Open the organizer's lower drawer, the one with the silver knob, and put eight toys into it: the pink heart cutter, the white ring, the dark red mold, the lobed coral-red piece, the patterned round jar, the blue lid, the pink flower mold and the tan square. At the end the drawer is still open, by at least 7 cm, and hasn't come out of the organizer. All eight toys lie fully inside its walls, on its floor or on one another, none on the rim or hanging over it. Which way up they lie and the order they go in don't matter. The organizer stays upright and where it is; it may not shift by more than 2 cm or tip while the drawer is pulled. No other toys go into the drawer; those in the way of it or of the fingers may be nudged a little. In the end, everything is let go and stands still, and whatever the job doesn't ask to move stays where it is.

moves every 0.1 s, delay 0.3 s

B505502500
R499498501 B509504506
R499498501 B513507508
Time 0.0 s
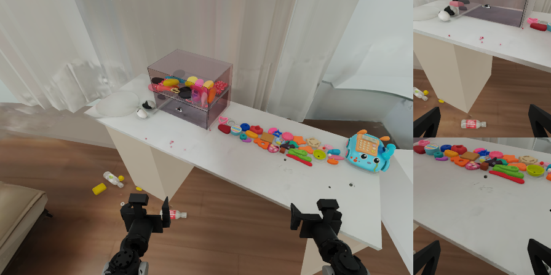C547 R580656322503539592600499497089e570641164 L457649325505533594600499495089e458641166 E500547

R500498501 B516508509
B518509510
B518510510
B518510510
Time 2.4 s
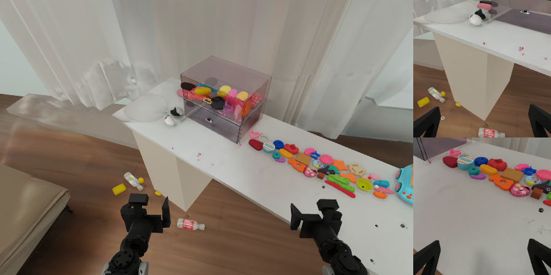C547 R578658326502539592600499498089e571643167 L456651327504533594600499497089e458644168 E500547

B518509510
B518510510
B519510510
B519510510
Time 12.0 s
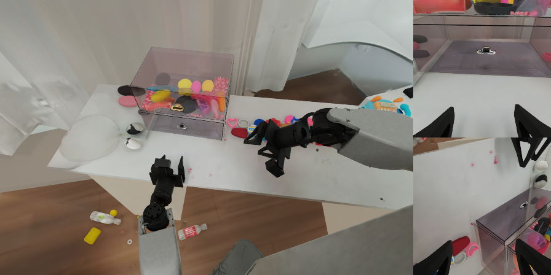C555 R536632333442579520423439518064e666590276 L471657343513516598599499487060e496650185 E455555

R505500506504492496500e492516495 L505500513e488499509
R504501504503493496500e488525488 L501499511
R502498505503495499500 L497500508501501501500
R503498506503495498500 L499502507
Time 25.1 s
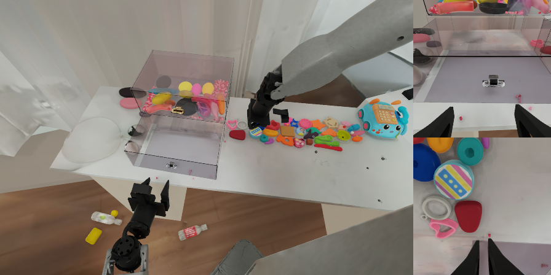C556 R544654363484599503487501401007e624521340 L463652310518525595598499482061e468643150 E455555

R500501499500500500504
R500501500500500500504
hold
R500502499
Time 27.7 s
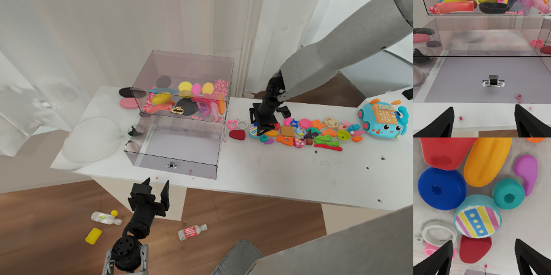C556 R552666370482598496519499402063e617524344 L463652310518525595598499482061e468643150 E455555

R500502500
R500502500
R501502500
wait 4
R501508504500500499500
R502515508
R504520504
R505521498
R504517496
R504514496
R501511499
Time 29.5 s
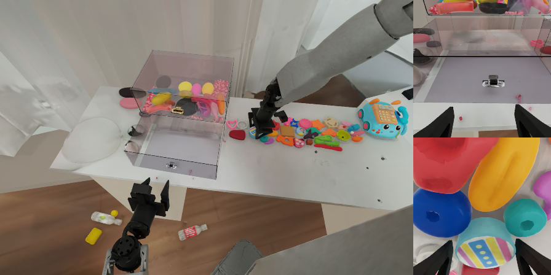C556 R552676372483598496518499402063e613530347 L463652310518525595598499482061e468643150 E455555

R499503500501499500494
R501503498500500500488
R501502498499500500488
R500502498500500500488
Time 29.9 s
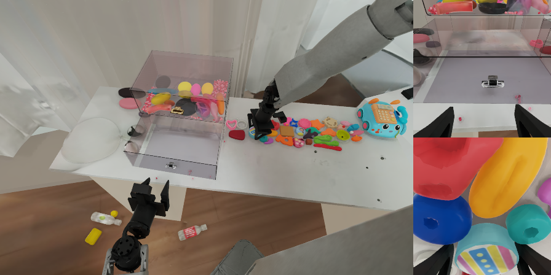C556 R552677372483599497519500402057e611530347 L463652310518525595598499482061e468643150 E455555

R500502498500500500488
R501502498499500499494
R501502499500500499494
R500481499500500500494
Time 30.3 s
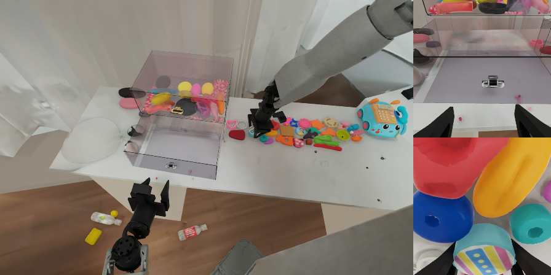C556 R552677372483598497519500402048e611530347 L463652310518525595598499482061e468643150 E455555

R501460498499500500504
R488446490500508501500e525470483
R476440480501517501500e531472480
R468436468500523502500e534476478
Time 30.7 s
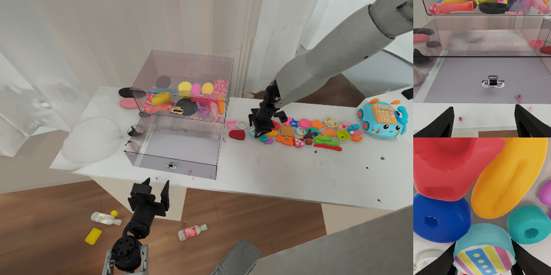C556 R554674372484599496519499402048e613528346 L463652310518525595598499482061e468643150 E455555

R467436462500526501500e536481477
R473447465499522501500e531486480
R476454467499519501500e526490483
R479462473499515501500e520492487
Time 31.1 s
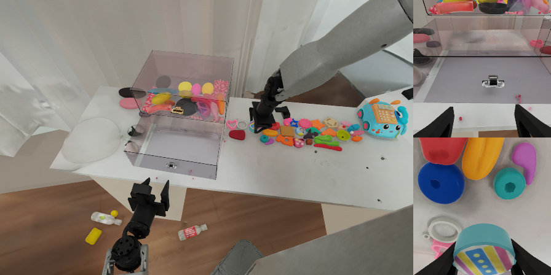C556 R549661369483599501505501400048e619521342 L463652310518525595598499482061e468643150 E455555

R485474481499509501500e513496491
R491487491499503501500
R498497498
R502501500
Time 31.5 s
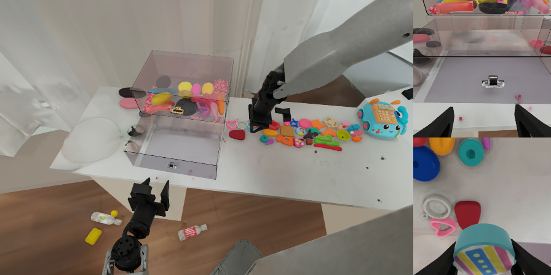C556 R542649359483598502487500401048e625518339 L463652310518525595598499482061e468643150 E455555

hold
hold
hold
R492497488
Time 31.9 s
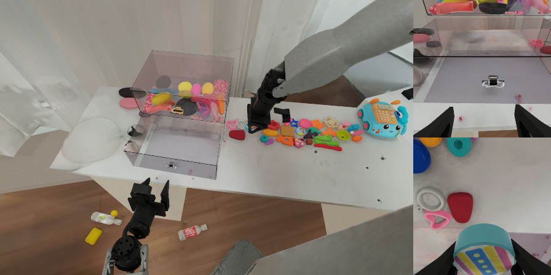C556 R542649359482598502487500401048e626518338 L463652310518525595598499482061e468643150 E455555

R483493476500501500500
R479493470
R480495468499501500500e489499506
R482496468e483496508
R485497470
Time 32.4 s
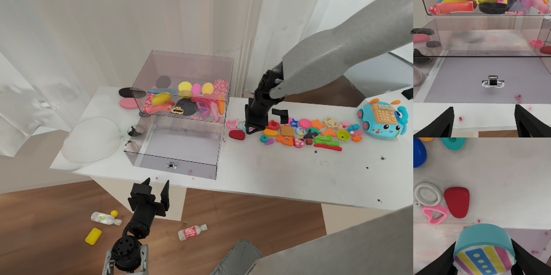C556 R536645353482598504486501401048e625518339 L463652310518525595598499482061e468643150 E455555

R478496476499500499500
R473498481
R475502481e460489514
R476506489e452484514
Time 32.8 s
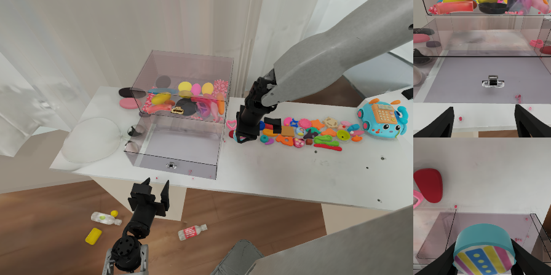C556 R527642343482598504483501402048e619517341 L463652310518525595598499482061e468643150 E455555

R470505498
R467504502
R471507504e451488508
R470508503e447486506
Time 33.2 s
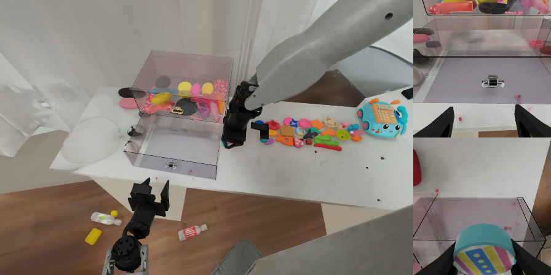C556 R514641339482598503483500401048e605514346 L463652310518525595598499482061e468643150 E455555

R468506504e446486503
R462505504
R464509504
R470512503e449494498
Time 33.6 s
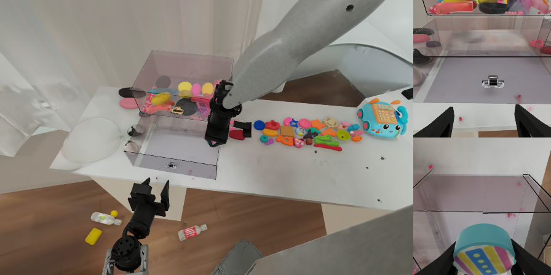C556 R503643342483599503482500402048e588511349 L463652310518525595598499482061e468643150 E455555

R473516503e445492495
R468515505e442494493
R461512503
R473523501
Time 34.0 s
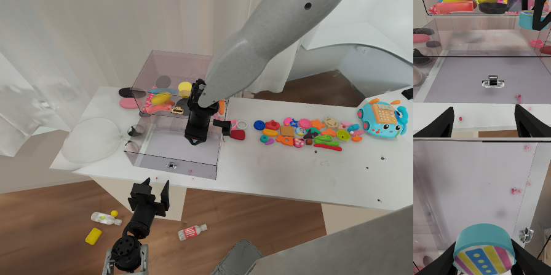C556 R491645344484599503482500402048e569509349 L463652310518525595598499482061e468643150 E455555

R487535499e409485468
R495541501e353472425
R490541498e351484415
R485534500e372491423
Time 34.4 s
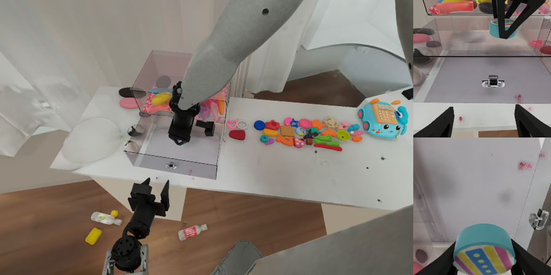C556 R479650347482598504482500402048e551507346 L463652310518525595598499482061e468644150 E455555

R487537505e389503430 L500502500
R489535509503499501500e410511441 L499504500
R488532508503499502500e429515452 L499504500
R488523506503498502500e448513463 L498505500
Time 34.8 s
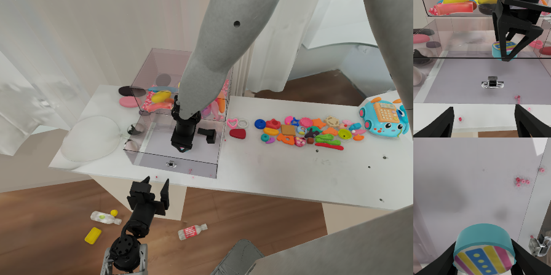C555 R479659352484599500483498401048e532506348 L463650318517525595599499483061e469646159 E455555

R490518504503498501500e466513475 L499505499
R493514501e483513487 L499504499
R496513498 L499503500
R500512499 L498503500
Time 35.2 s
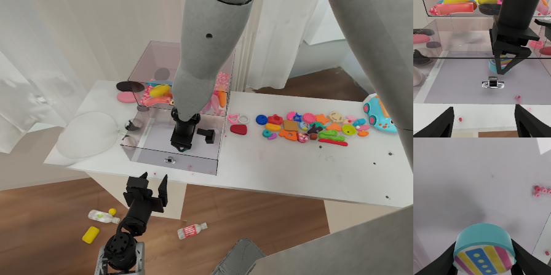C556 R477660351484599503483501401048e517503335 L462644314517525595598499482061e467646156 E455555

R501511500 L498502500
R500510499
R499509499
R500510499 L499502500
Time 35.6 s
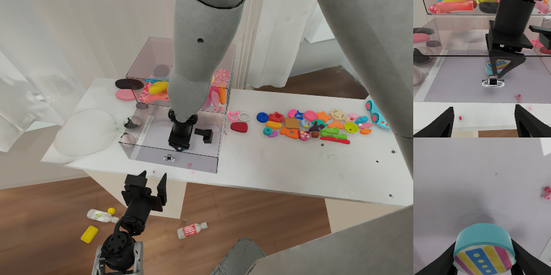C556 R472660348483599503485501401048e510503330 L458641312517525595599499483061e464646154 E455555

R500507499499500500516
R500505499499500500516
R500502500500500500511
hold
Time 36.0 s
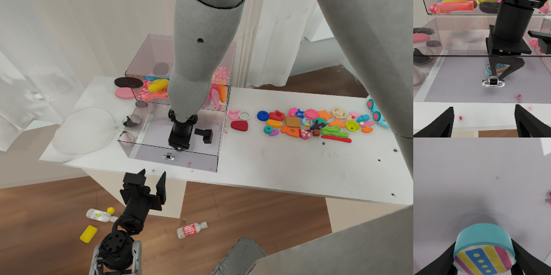C556 R469660349483599503485500401052e508502332 L456638314517525595598499483061e461645156 E455555

hold
hold
hold
R501502501
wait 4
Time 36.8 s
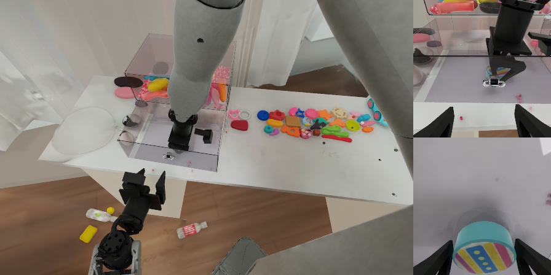C556 R470659350483599503485500401062e508500331 L456637314517525595599499483061e461645156 E455555

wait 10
R499476500
R500452500
R496448503
R495460506e518470491
R515465500e526470494
R535462495
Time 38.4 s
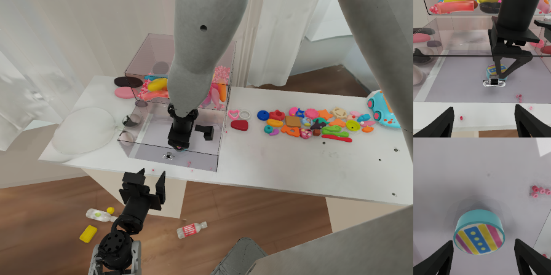C556 R470647349483599502485500401062e512493329 L456637314517525595599499483061e461645156 E455555

R543459494
R538460497
R535476495500503501496
R534490494500505501500e531487501
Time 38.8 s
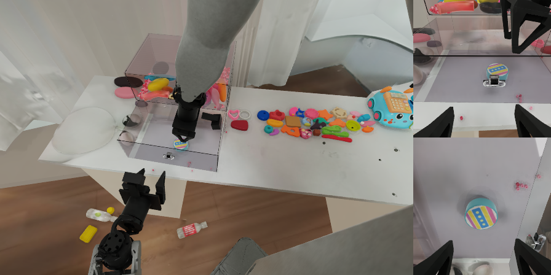C556 R481634348484599503484500401062e522480325 L456637314517525595599499483061e461645156 E455555

R533499493500505500500e527494505
R534500493499504500500
R534498494500504501500
R531498495501504501500
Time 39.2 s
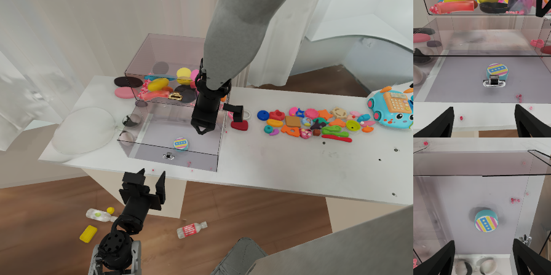C556 R495628346484599504479500402059e534471323 L456637314517525595599499483061e461645156 E455555

R531500496500505500500
R533501499500505500500
R533501501500505500500e525499505
R526504511500506501500e525504510
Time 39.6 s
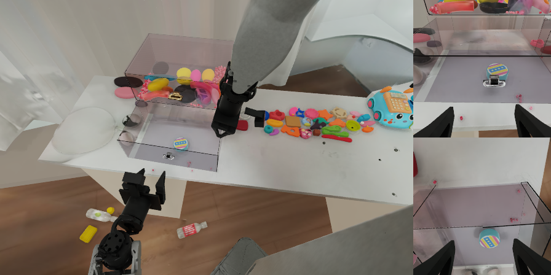C556 R508627344484599505473500404059e542469325 L456637314517525595599499483061e461645156 E455555

R520507523500507501500
R517508527500507501500
R512510530500506500500
R509512532500506500500
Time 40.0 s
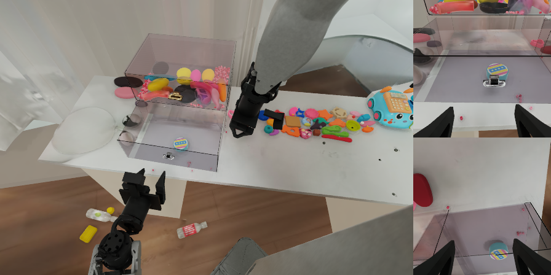C556 R521629348484599506465500406059e549469327 L456637314517525595599499483061e461645156 E455555

R507512532500506500500e511516515
R507512531500506500500e513516516
R509512532499507500500
R509512531499506500500
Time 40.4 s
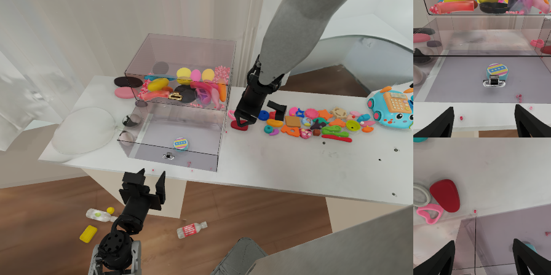C556 R524632361484598508458501409059e553474332 L456637314517525595599499483061e461645156 E455555

R509512532500506500500
R509512533500506500500
R508511531500506500500e516518514
R509512532500506500500e520520515
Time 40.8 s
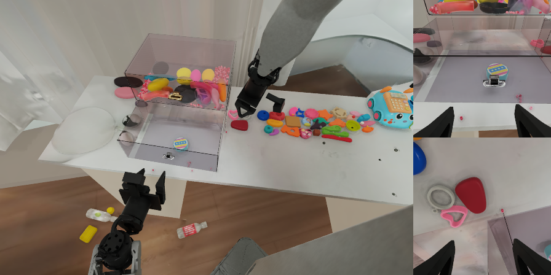C556 R527636374485598509450501413059e557480338 L456637314517525595599499483061e461645156 E455555

R509512531499507500500
R507511526500506500500
R504515512
R500517503e512518510
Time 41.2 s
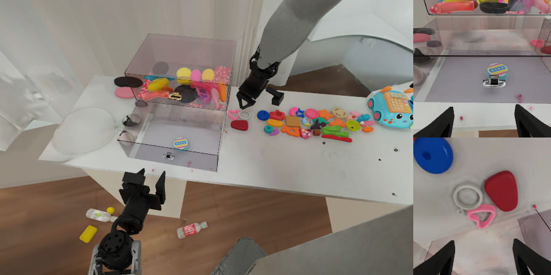C556 R531640387486598511443501418059e562486343 L456637314517525595599499483061e461645156 E455555

R500519498e515518510
R503517498
R506514500
R502510501
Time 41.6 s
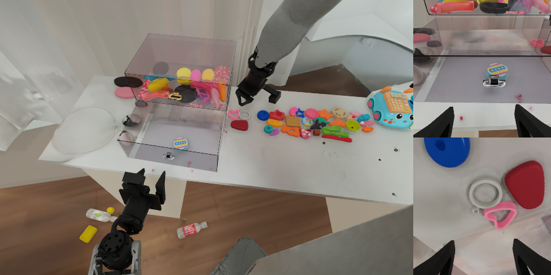C556 R529645390484598511441500419059e564491346 L456637314517525595599499483061e461645156 E455555

R500508501e513511505
R499508501e517512505
R501509500
R505508501
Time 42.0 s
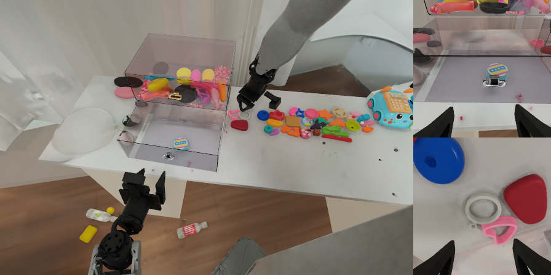C556 R531649390486598511441501419059e567496349 L456637314517525595599499483061e461645156 E455555

R502505500
R501502500e507504501
Re507503501
hold
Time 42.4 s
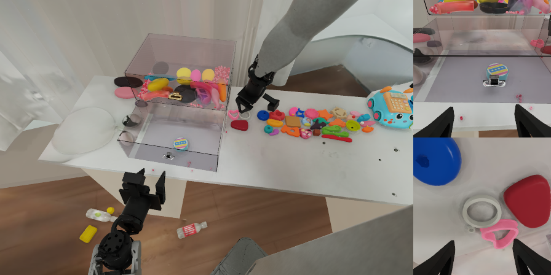C556 R532652389485598510440500420059e571499350 L456637314517525595599499483061e461645156 E455555

hold
hold
hold
hold
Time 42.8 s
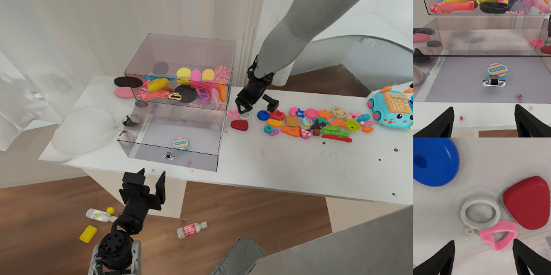C556 R531652389485598511441500420059e571499351 L456637314517525595599499483061e461645156 E455555

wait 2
R505508501
R509516501
R508522500
R505526497e513525509
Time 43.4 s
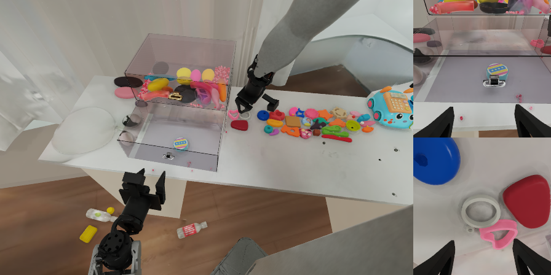C556 R531651390485598511441500419059e572500351 L456637314517525595599499483061e461645156 E455555

R503522497e516524508
R501518497
R505514499
R502511498
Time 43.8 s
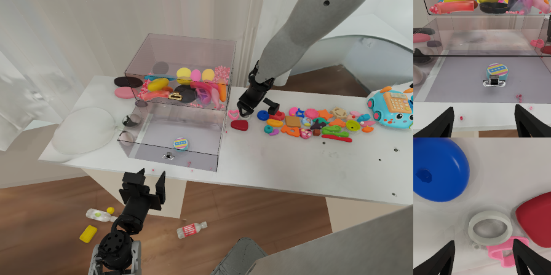C556 R532659390485598511441500419059e574505353 L456637314517525595599499483061e461645156 E455555

R499506498499499500494e510509502
R499504499499499500494e511508501
R501504499499501500488
R504504499500501500488
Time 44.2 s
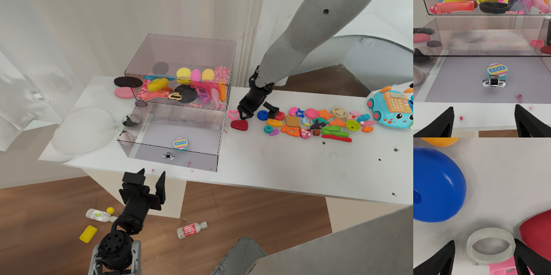C556 R533662390486598511442501419056e577509354 L456637314517525595599499483061e461645156 E455555

R502503498500500500488
R501502498499500500488
R501502499499500500494
R501503499500500500494
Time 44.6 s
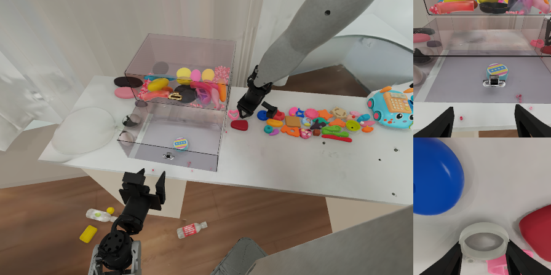C556 R533662390486598511441501419043e578510354 L456637314517525595599499483061e461645156 E455555

R501482498500500500494
R501461499500500500504
R493449488500492501500
R482449475500483502500e514460479
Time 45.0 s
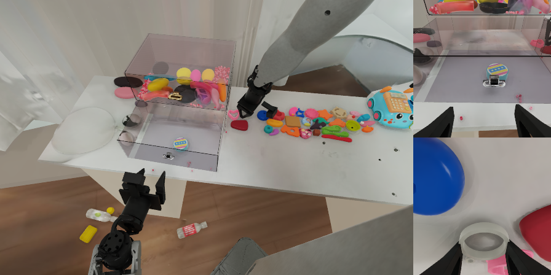C556 R534661390486598511441501419043e579507353 L456637314517525595599499483061e461645156 E455555

R479451464500478502500e510460477
R483455461500478501500e507461476
R490467472500485501500
R490478484500491501500
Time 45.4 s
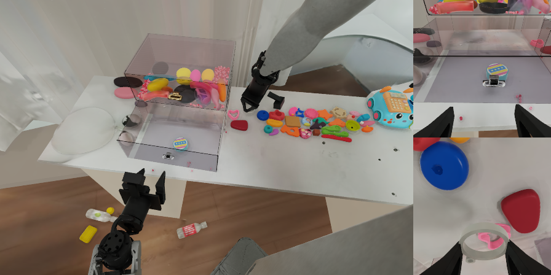C556 R531644383484598508455501410043e582495347 L456637314517525595599499483061e461645156 E455555

R495492494500496500500
R499500497
R500502498
R500502498
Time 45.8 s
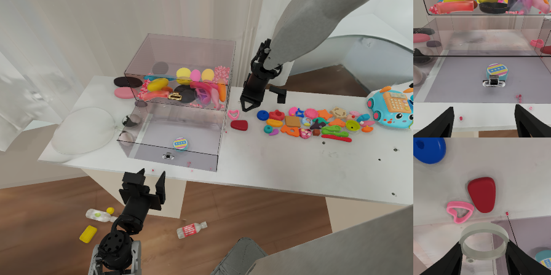C556 R528633375483598507470501405043e584486342 L456637314517525595599499483061e461645156 E455555

R500503498
R500503498
R500502498
R500503498
R500503498
R501503498
R500503497
R500503497
R500502498
R500502498
R500503498
R500503498
R500503497
R500502497
R500502498
R500502499
R500503498
R500503498
R500503498
R500502498
R500502497
R497500484499498500500
R493496470499497500500
R491494464499496501500
R491492466500496501500
R490492466500496501500
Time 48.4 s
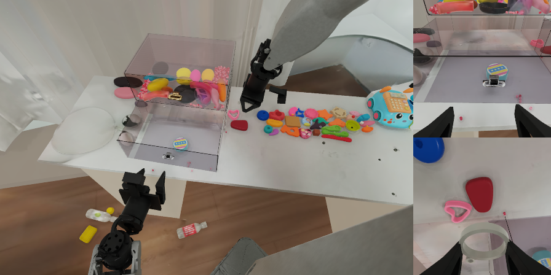C556 R528634370484599505472500404043e583485341 L456637314517525595599499483061e461645156 E455555

R490493468500496501500
R487494467500495500500
R485494467500495500500
R485494468499495500500e497497497
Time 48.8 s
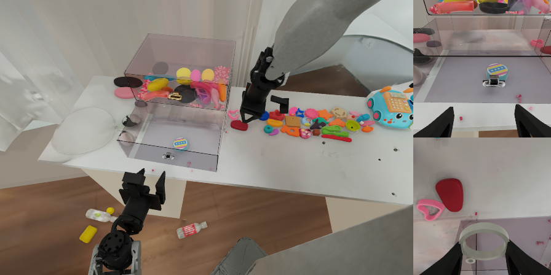C556 R525630357483599504477500403043e583481338 L456637314517525595599499483061e461645156 E455555

R479496478e493502502
R470498487
R468501492
R471504498
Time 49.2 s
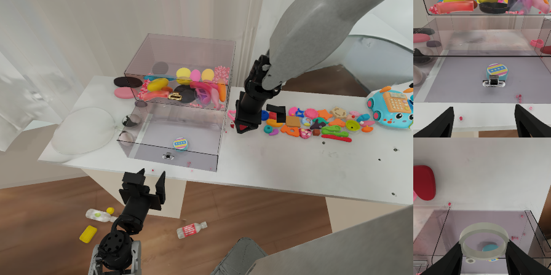C556 R518627345483599503484500401043e579479337 L456637314517525595599499483061e461645156 E455555

R469505503
R470506505
R469506504
R468507505
